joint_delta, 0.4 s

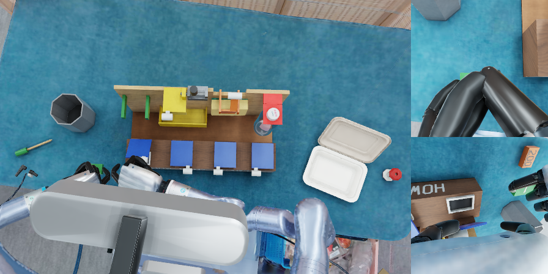R joints 62 -110 21 -82 -104 36 -60, 284 176 144, 31 38 -87, -21 92 33, 58, tips -20 86 127, -34 130 146, -35 76 91, -47 74 74, -60 69 60. L joints -33 -77 36 -73 108 91 58, 261 296 86, 45 6 -89, 13 -99 0, 45, tips 10 91 125, 30 123 148, 31 83 91, 43 85 73, 56 79 58. Camera 228 -37 1107, 17 3 -98, 16 -99 0

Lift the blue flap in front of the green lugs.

R569565537511505482591507t500501499i500500500 L500500500500500500500483t500499501i500500500
